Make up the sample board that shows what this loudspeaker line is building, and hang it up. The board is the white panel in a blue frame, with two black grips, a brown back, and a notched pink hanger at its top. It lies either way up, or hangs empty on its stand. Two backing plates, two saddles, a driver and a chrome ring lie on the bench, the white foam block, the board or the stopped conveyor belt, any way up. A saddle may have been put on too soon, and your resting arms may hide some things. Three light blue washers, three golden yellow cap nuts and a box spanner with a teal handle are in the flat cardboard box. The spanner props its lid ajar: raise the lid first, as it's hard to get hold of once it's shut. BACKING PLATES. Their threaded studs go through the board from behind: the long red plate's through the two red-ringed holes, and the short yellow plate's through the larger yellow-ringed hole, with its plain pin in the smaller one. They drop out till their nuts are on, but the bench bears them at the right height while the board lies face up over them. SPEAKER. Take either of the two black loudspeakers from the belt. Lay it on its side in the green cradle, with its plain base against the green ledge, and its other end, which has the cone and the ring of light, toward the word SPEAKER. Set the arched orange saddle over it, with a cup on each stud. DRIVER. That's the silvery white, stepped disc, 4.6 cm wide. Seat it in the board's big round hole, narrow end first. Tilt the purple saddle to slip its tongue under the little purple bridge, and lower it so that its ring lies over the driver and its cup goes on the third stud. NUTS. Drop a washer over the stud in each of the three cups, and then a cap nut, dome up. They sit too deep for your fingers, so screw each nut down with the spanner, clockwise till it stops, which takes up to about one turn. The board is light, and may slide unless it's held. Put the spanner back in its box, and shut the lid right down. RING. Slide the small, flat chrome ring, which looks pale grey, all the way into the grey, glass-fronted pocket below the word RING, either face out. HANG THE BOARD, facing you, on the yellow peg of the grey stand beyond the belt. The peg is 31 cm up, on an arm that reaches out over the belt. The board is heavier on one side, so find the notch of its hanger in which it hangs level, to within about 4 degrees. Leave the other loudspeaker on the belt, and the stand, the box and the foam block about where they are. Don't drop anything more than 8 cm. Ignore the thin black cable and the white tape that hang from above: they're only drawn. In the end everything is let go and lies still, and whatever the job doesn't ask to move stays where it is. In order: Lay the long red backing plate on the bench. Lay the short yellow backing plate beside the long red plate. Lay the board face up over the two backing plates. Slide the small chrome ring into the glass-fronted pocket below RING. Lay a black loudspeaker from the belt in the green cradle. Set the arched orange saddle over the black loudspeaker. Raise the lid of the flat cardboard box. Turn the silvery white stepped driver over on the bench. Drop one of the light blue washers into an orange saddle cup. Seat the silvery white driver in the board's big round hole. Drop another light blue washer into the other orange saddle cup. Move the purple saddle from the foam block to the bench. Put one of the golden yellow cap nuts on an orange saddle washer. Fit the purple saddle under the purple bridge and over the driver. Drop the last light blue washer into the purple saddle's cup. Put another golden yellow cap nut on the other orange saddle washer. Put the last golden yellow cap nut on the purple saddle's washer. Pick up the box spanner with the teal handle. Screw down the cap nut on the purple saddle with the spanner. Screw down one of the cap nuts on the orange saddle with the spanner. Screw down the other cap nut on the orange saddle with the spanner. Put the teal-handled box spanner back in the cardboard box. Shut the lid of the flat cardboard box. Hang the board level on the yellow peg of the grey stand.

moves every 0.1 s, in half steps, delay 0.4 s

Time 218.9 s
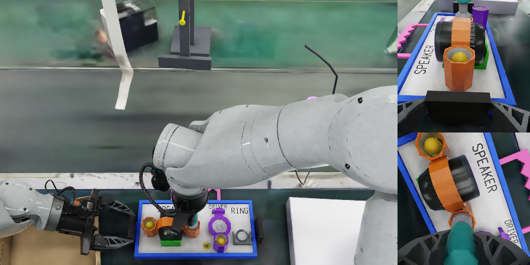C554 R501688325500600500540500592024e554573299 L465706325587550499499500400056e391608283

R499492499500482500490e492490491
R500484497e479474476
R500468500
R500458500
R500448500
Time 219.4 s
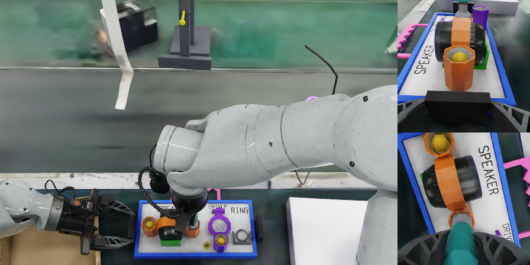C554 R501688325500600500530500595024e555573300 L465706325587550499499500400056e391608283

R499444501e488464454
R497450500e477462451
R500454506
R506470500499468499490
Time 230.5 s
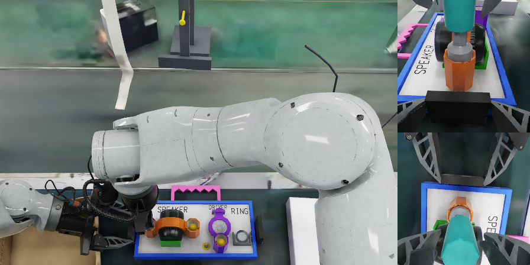C554 R477687325502600500488501599043e539582305 L465706325587550498498500400056e391608283

R498500504500420500500e518512514
R500500500499418501500e527518521
R495502491493418504500
R497502494496418501500
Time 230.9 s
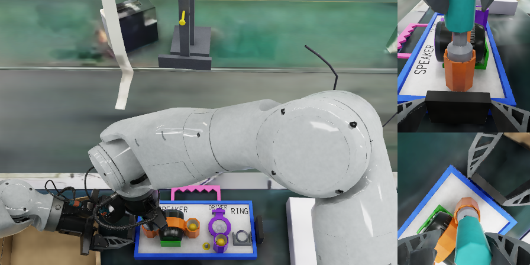C554 R477687325503600500433502574043e536579303 L465706325587550498498500400056e391608283

R499500496497420500500
R500500494496420501500e523522520
R499500496496430501500e527528524
R496502493496440501500
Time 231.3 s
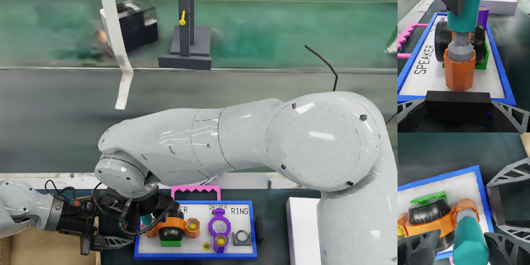C554 R477687326502600501402502521043e540581305 L465706325587550498498500400056e391608283

R492502497498456504500
R489502499500472506500
R494502500500486503460
R497500497499496501460
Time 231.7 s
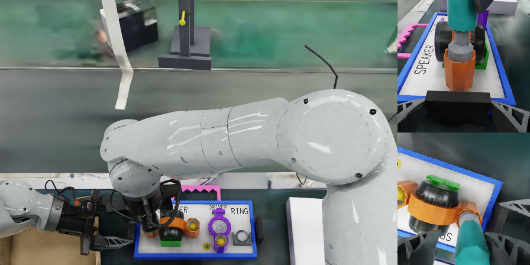C554 R477687325503600500406503467043e543584307 L465706325587550498498500400056e391608283

R499500499500500500470
R501500499499500499477
R501500499499500499477e504508504
R500500500500500500477e505508506
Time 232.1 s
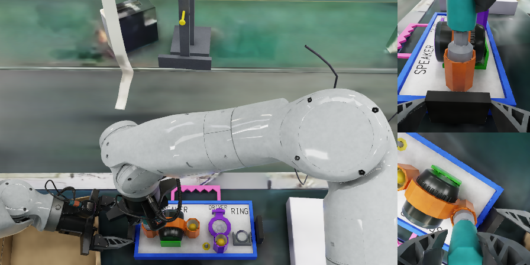C554 R475687325500600501413500451027e544586309 L465706325587550498498500400056e391608283

hold
hold
hold
hold
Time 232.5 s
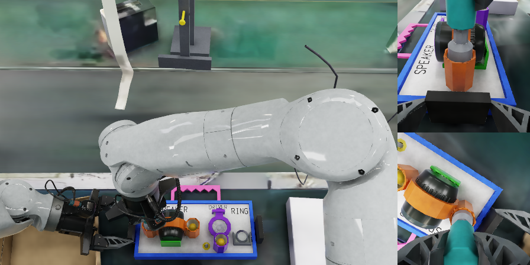C554 R475687325500600500413500451024e544586309 L465706325587550499499500400056e391608283

R501502499500518500507
R503502497499538499500
R504502499500552497500
R506502500500560497500
R506502500500562497500e505512509
R506502500501562499500e508518512
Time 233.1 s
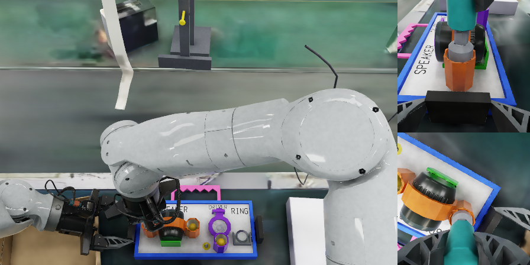C554 R475687325500600500409500459024e544587309 L465706325587550499499500400056e391608283

R503502500500564500500
R504502502500564497500
R504502502500562497500
R504504502501562499500e508520512
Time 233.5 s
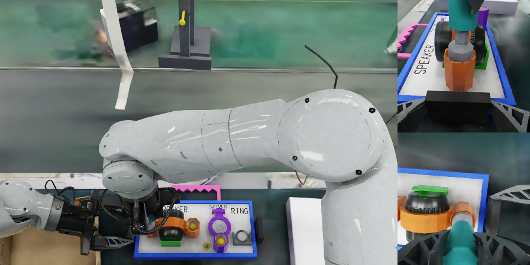C554 R476687325501600500400501502024e543587309 L465706325587550499499500400056e391608283

R504504502501564499500e513526515
R503504497499564499500
R502502496499562499500
R504502496500562500500
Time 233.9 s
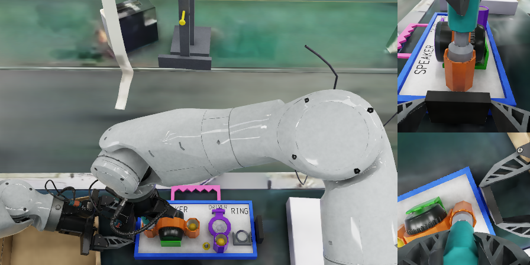C554 R476687325501600501412501547024e544588310 L465706325587550499499500400056e391608283

R504502496500564500500
R504502496499564499500
R497502494499554501500
R499502499500546500500
